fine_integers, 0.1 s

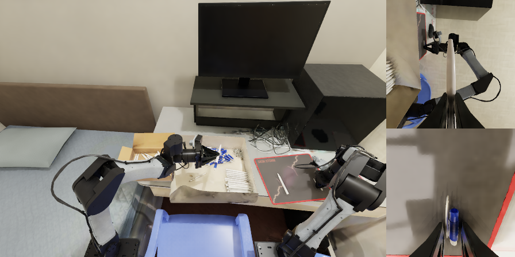R 270 -583 13, -2 2 -100, 11 -99 -2, 22. L 306 -79 208, 9 -99 -8, 8 -7 99, 9. Camera -105 -14 791, 70 4 -72, 3 -100 -3
26976,-58306,1338,-31200,-1799,263,2180,30552,-7927,20792,16417,1323,118,915

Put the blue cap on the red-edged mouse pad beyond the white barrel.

27886,-58773,1550,-31401,-1693,27,2182,30547,-7927,20762,16427,1328,106,410
